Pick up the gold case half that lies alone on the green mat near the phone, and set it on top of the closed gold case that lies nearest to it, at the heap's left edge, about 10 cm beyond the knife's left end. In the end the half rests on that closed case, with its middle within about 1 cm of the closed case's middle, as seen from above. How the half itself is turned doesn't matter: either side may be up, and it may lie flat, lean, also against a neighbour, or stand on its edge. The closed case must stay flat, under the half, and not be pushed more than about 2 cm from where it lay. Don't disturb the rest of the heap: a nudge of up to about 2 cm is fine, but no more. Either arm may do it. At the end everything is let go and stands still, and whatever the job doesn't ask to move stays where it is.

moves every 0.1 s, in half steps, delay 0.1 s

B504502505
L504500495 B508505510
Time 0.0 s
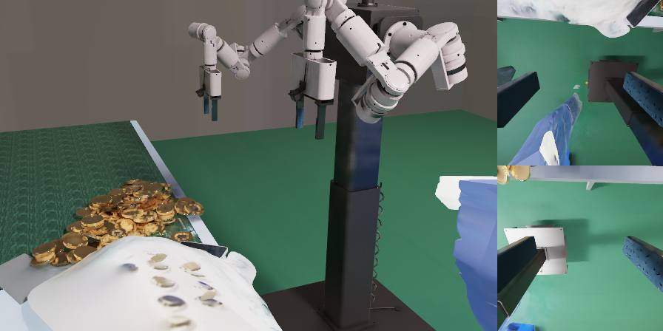C519 R461641791499600502464497593094e491602833 L538599593499600501460499592094e581564570 E500554

L504500495 B513508515
B515509514
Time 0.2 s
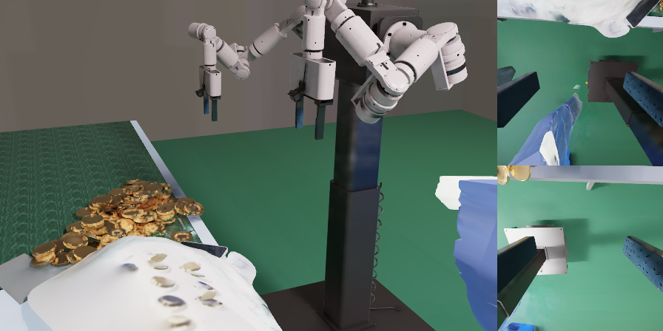C519 R461641790499600502464497593094e491602832 L537599593499600501460499592094e581564570 E500554

B517510518
L503502499 B517510519
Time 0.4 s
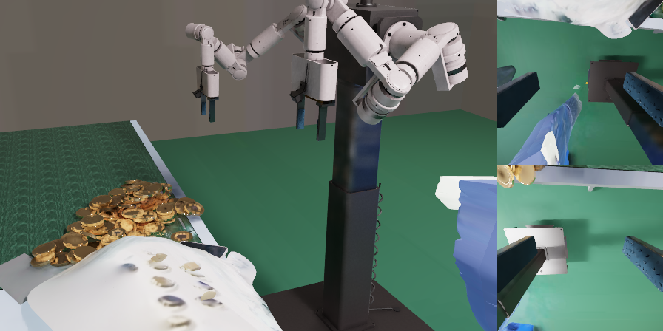C519 R458641786499600502462497592094e488602828 L538599590499600501458499591094e582564567 E500554

B516510519
B516510519
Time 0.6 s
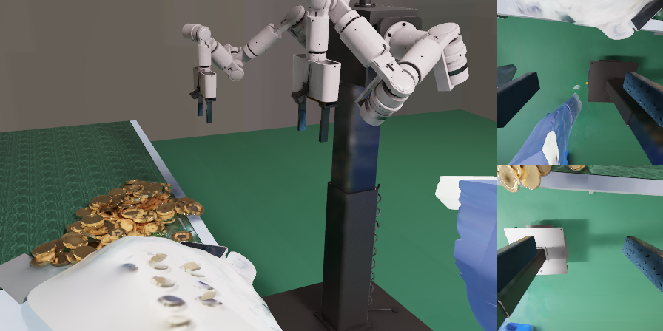C519 R456641781499600502460497592094e485602824 L539599587499600501457499590094e584564565 E500554

B516510519
B516510519
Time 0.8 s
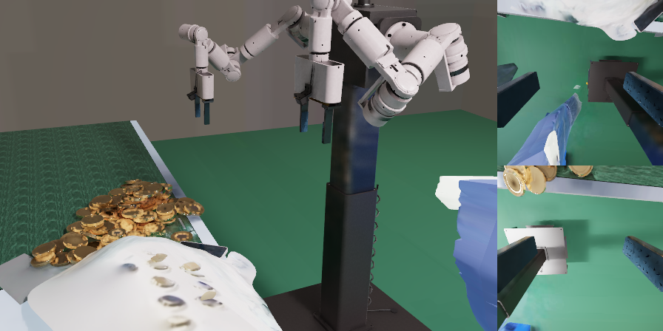C519 R454641778499600502459497591094e482602821 L540599585499600501455499589094e585564564 E500554

B517510519
B517510519
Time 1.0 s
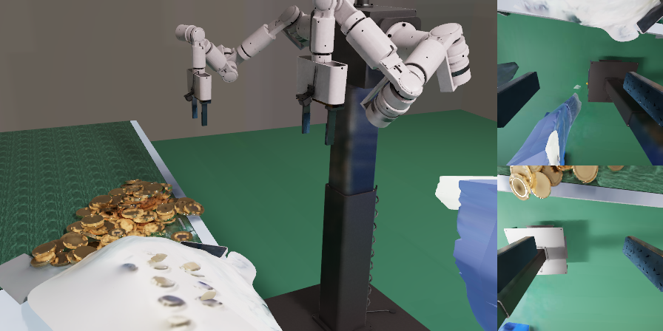C519 R451641772499600502457497590094e478602816 L542599581499600501453499588094e587564561 E500554

B517510519
B516510519
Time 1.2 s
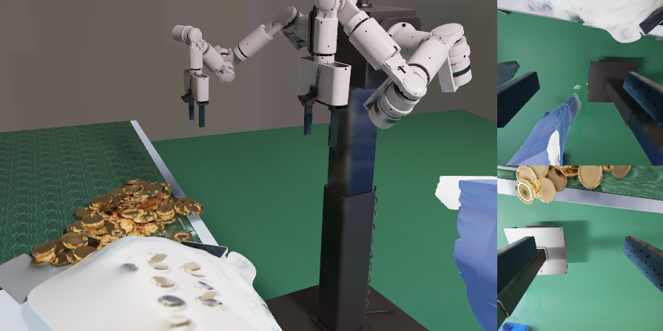C519 R449641767499600502455497589094e475602812 L543599578499600501452499588094e589564559 E500554

B516510519
B516510519
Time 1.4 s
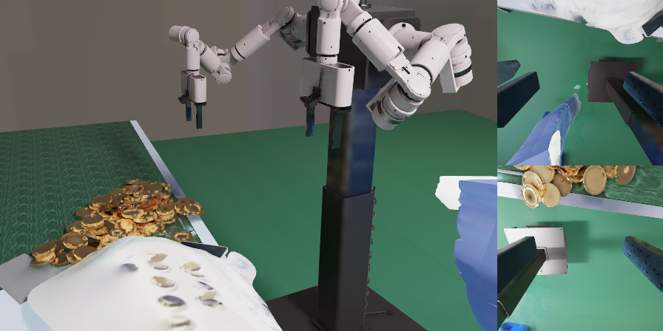C519 R447641763499600502454497589094e472602808 L544599575499600501450499587094e590564557 E500554

B516510519
B517510519
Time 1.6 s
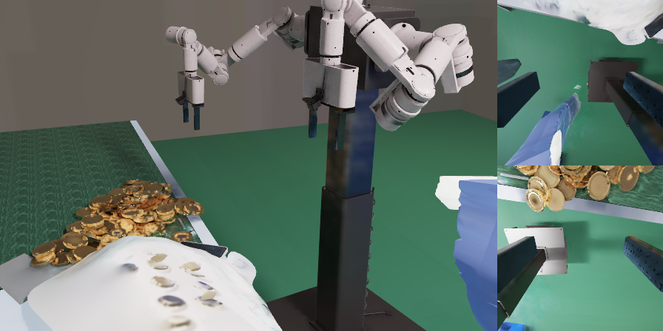C519 R445641758499600502452497588094e469602803 L546599572499600501449499586094e592564555 E500554

B517510519
B517510519
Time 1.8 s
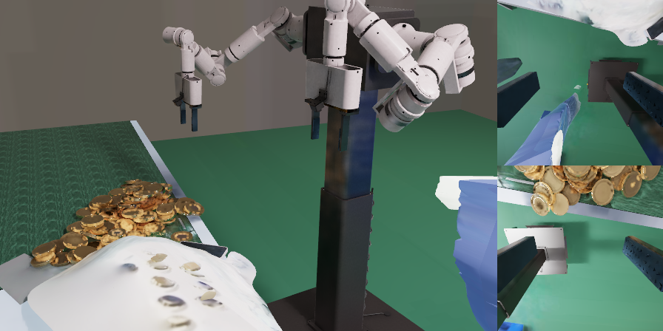C519 R443641753499600502450497587094e467602799 L547599569499600500447499585094e594564552 E500554

B516510519
B516510519
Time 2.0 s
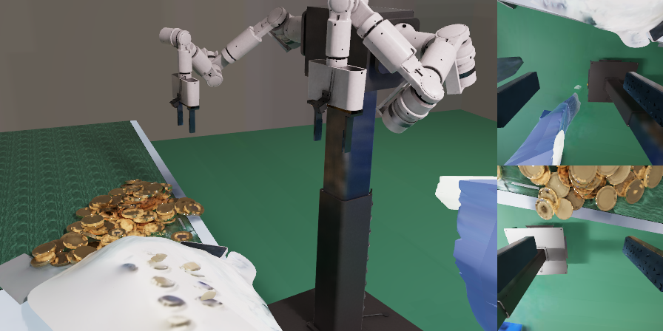C519 R441641748499600502449497586094e464602795 L549599566499600500445499584094e595564550 E500554

B516510518
B516510518
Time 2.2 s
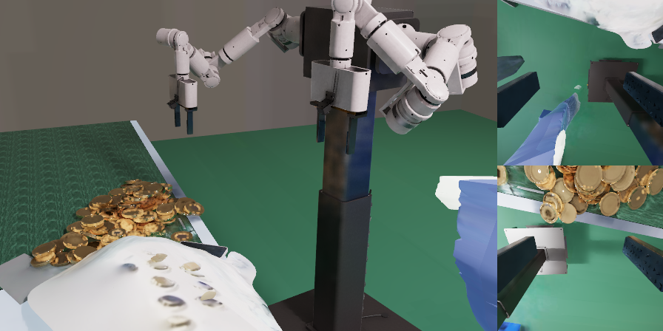C519 R439641743498600502447497585094e461602790 L550599563499600500444499583094e597564548 E500554

B517510519
B517510519
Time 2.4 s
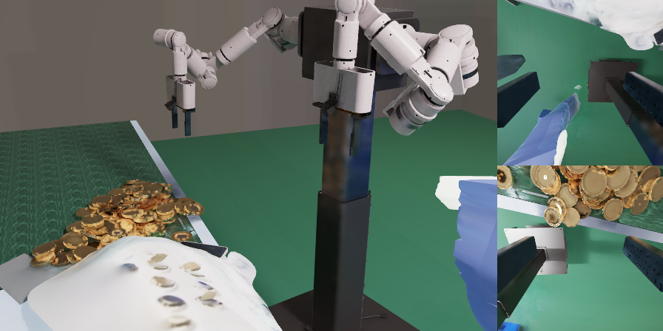C519 R438641739498600502446497584094e459602786 L552599561499600500442499582094e599564546 E500554

B517509519
B517509519
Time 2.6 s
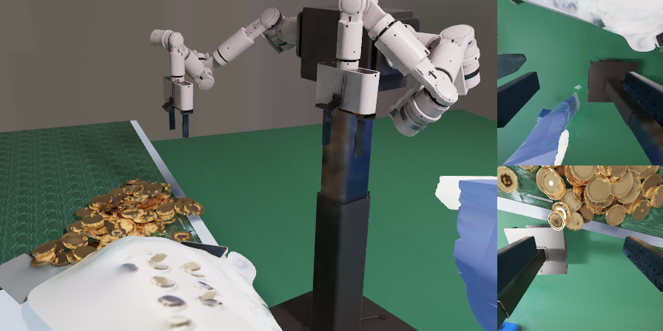C519 R436641735498600502445497583094e457602782 L553599558499600500441499581094e601564545 E500554

B516509519
B516510519
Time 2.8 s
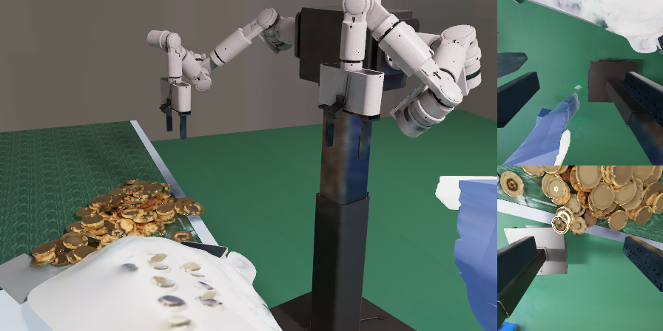C519 R434641729498600502443497582094e454602777 L555599555499600500440499580094e603564543 E500554

B516510519
B516510519
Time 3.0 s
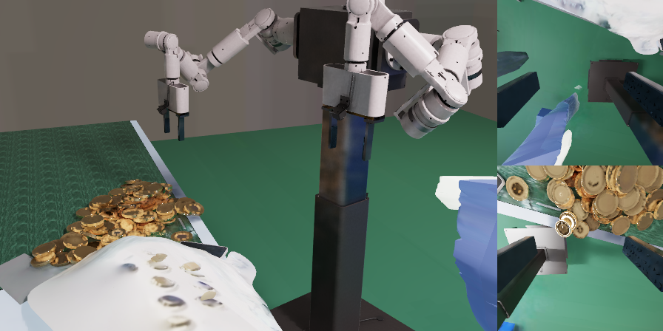C519 R433641725498600502442497581094e452602773 L556599553499600500438499579094e604564541 E500554

B517510519
B517510519
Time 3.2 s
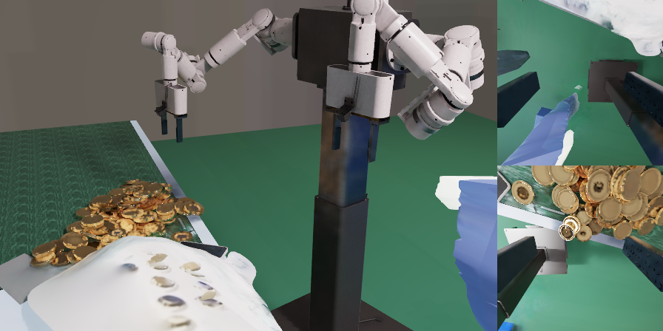C519 R432641720498600502440497580094e450602769 L558599550499600500437499578094e606564539 E500554

B517510519
B517510519
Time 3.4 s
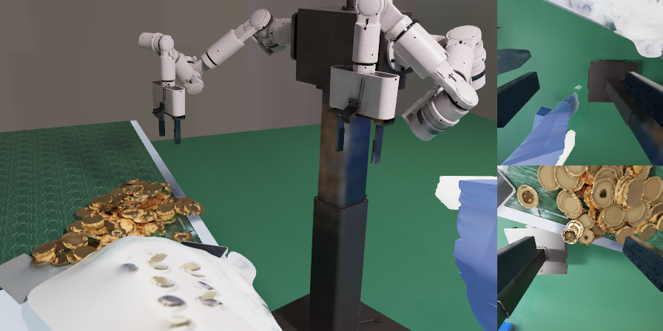C519 R430641714498600502438497579094e447602763 L560599547499600500435499576094e609564537 E500554

B516510519
B516509519
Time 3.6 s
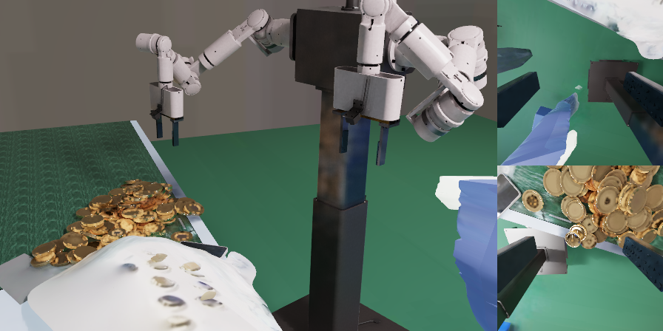C519 R430641710498600502437497578094e446602759 L562599545499600500434499575094e610564536 E500554

B516509519
B517509519
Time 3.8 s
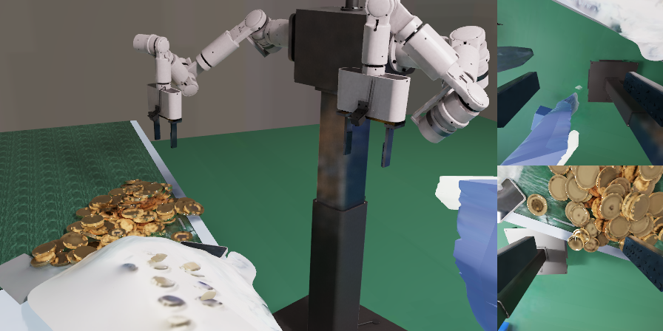C519 R429641705498600502436497577094e444602754 L564599542499600500433499574094e612564534 E500554

B517510519
B513507513
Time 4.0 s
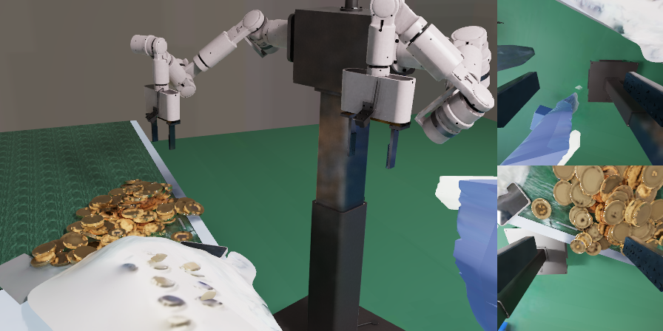C519 R427641700498600502435497576094e442602750 L566599540499600500431499573094e615564533 E500554

B508505508
hold
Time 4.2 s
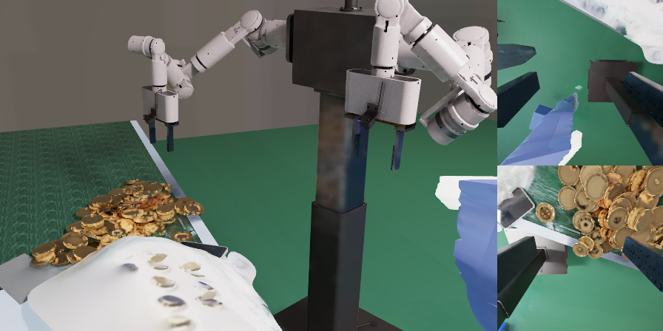C519 R426641694498600502433497574094e440602744 L568599537499600500430499571094e617564531 E500554

hold
hold
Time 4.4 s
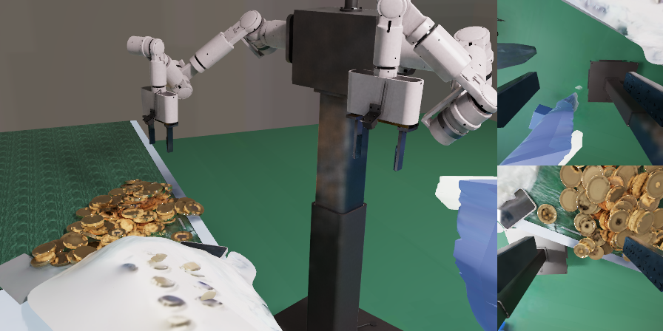C519 R426641693498600502433497574094e440602743 L568599536499600500430499571094e618564530 E500554

hold
hold
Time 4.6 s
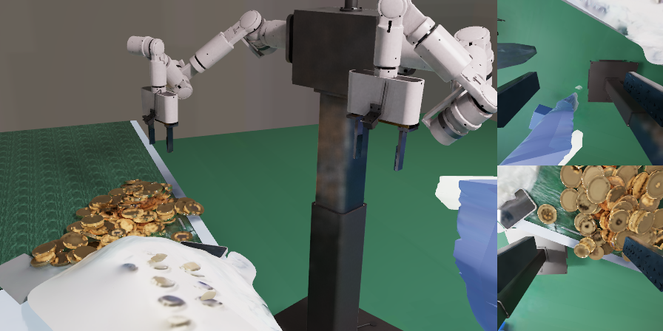C519 R426641693498600502433497574094e440602743 L569599536499600500430499571094e618564530 E500554

R504510493500494500500
R510518487500488500500
R518536475500474500500
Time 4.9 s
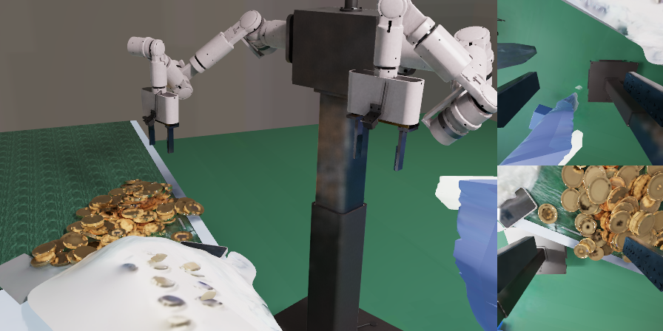C519 R427642692498600502431497573094e440602743 L569599536499600500430499571094e618564530 E500554

R524552465500462500500e499498507
R533568454500452497500e501500501
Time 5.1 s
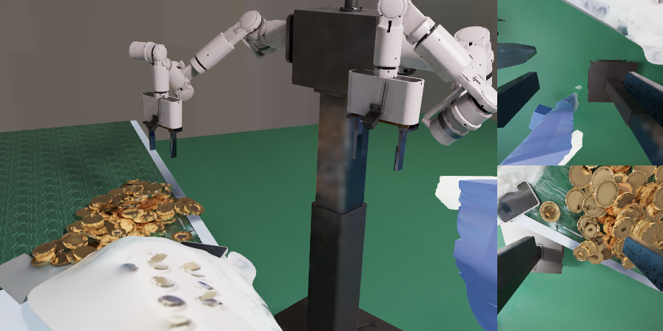C519 R429647689498600502422497563094e441603742 L569599536499600500430499571094e618564530 E500554

R537578447500444497500
R538582442499442499500
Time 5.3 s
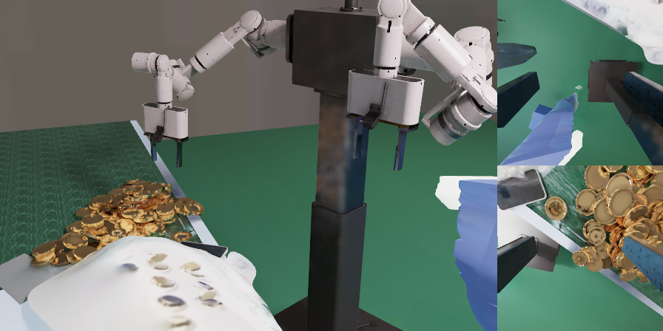C519 R433655683499600501411498546094e441604742 L569599536499600500430499571094e618564530 E500554

R539584444500442500500
R535584451500444500500
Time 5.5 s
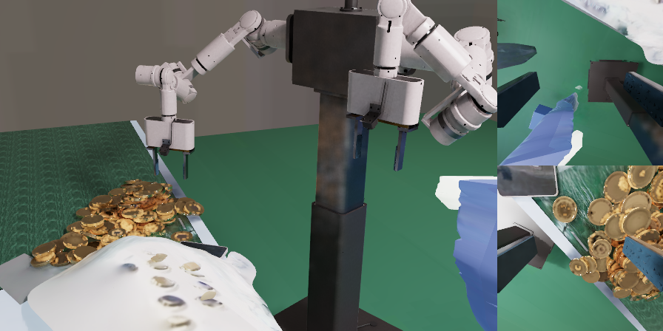C519 R437664677499600501403499524094e444606740 L569599536499600500430499571094e618564530 E500554

R533584454499446499500
R522578468499454499500
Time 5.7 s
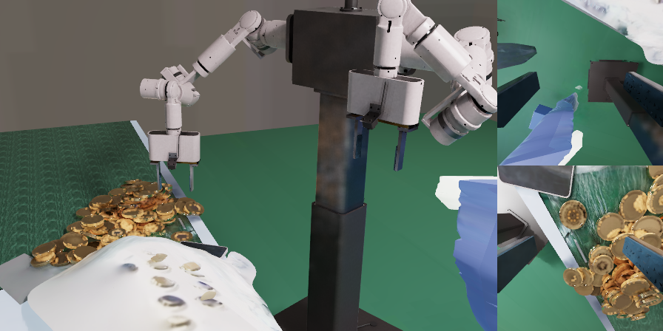C519 R440673672499600500400499503094e447608737 L569599536499600500430499571094e618564530 E500554

R515570481499460499500
R510558490501468499500
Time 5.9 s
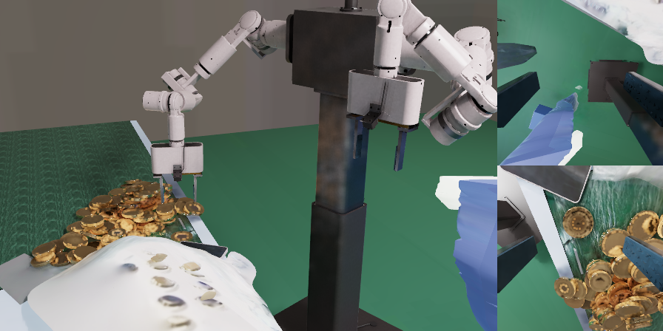C519 R443681669499600499401499485094e449610736 L569599536499600500430499571094e618564530 E500554

R507548493501476499500
R503532494500484500500
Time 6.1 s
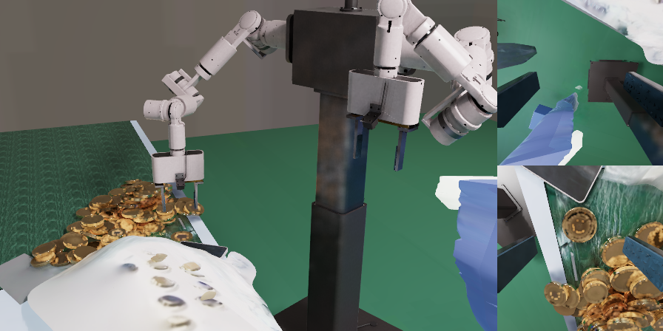C519 R443687668500600500403500474094e450611735 L569599536499600500430499571094e618564530 E500554

R503520497500490500500
R501510499500494500500
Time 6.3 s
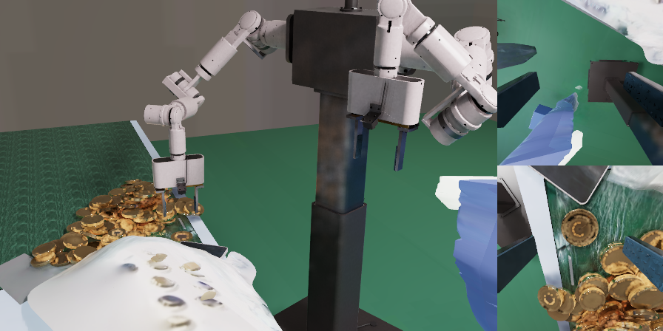C519 R444690668500600500405500470094e450611735 L569599536499600500430499571094e618564530 E500554

hold
hold
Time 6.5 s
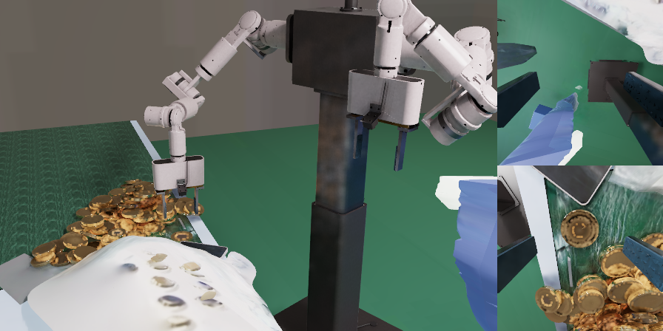C519 R444691667500600500405500468094e451611735 L569599536499600500430499571094e618564530 E500554

hold
R500510500
R500518500
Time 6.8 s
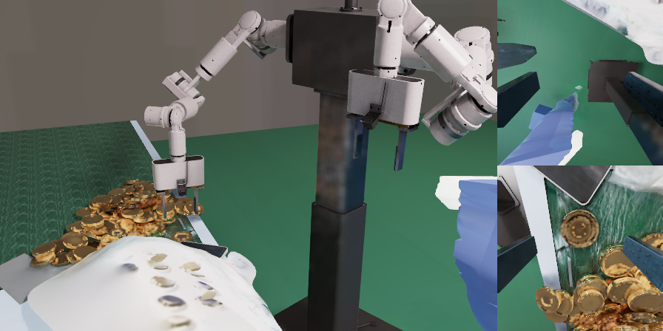C519 R444691667500600500405500468094e451611735 L569599536499600500430499571094e618564530 E500554

R501540501
R500556503
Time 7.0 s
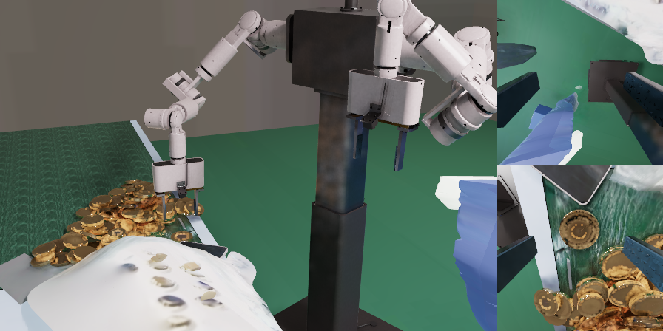C519 R444693667500600500405500468094e451612735 L569599536499600500430499571094e618564530 E500554

R501560501
R500562500
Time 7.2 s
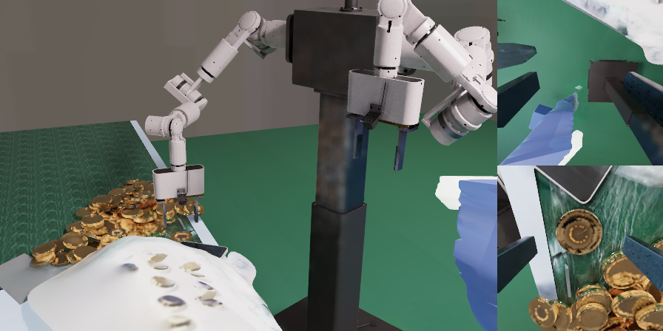C519 R443699667500600500405500468094e453614734 L569599536499600500430499571094e618564530 E500554

R501552501
R501540501
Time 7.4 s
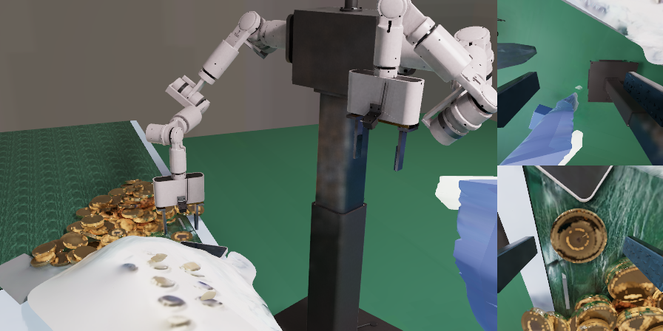C519 R443707668500600500405500468094e455615734 L569599536499600500430499571094e618564530 E500554

R501526499
R501516499
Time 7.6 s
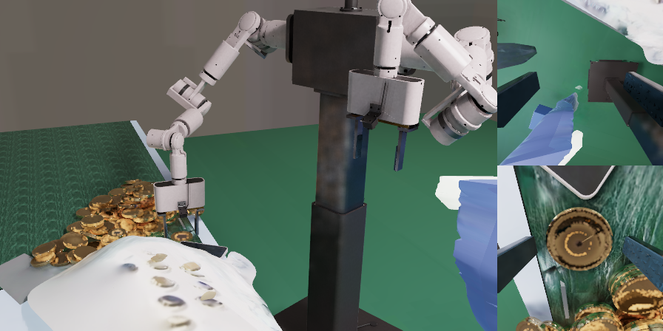C519 R444711668500600500405500468094e457616733 L569599536499600500430499571094e618564530 E500554

R500508500
hold
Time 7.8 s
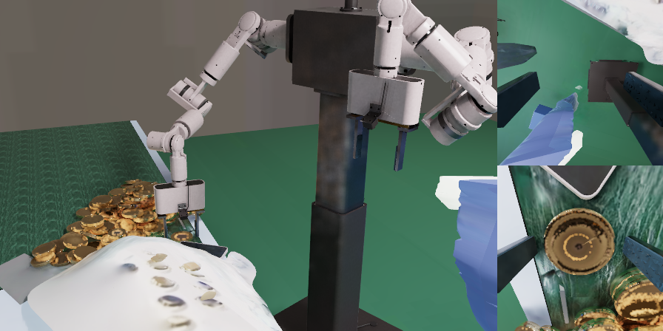C519 R444712668500600500405500468094e457617733 L569599536499600500430499571094e618564530 E500554

hold
hold
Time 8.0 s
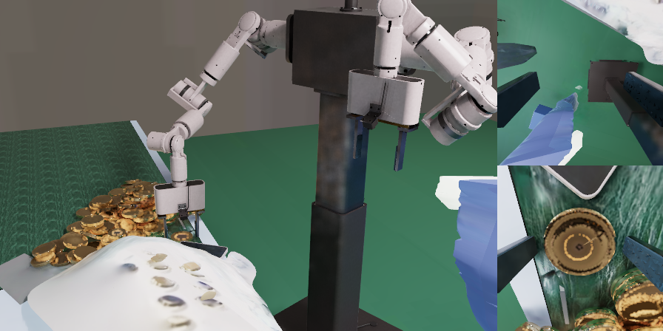C519 R444712668500600500405500468094e457617733 L569599536499600500430499571094e618564530 E500554

R500500500500500500471
R500500500500500500471
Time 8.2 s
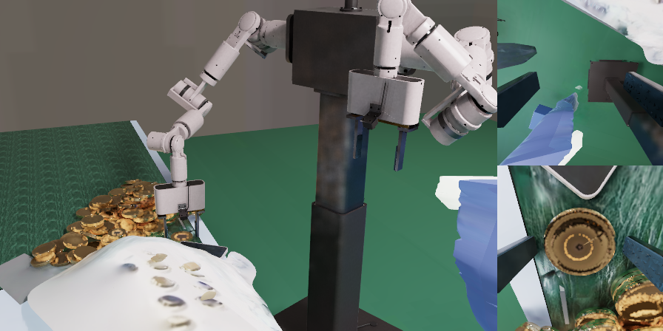C519 R444712668500600500405500468094e457617733 L569599536499600500430499571094e618564530 E500554

R500500500500500500482
R500500500500500500493
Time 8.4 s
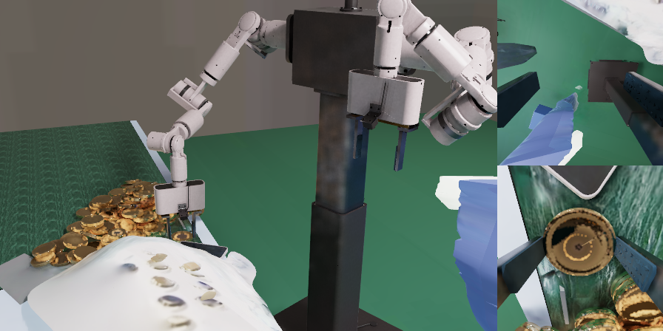C519 R444712668500600500405500468072e457617733 L569599536499600500430499571094e618564530 E500554

R500500500500500500494
R500500500500500500494
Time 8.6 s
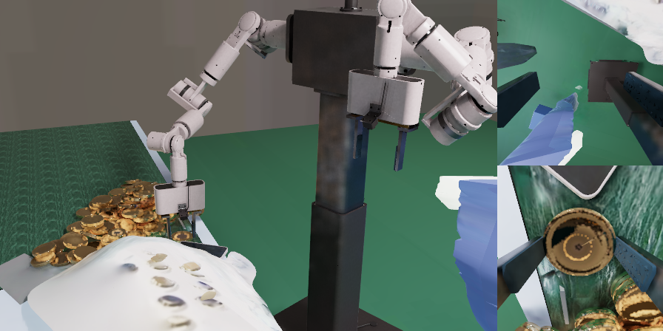C519 R444712668500600500405500468072e457617733 L569599536499600500430499571094e618564530 E500554

R500490500500500500504
R500482500
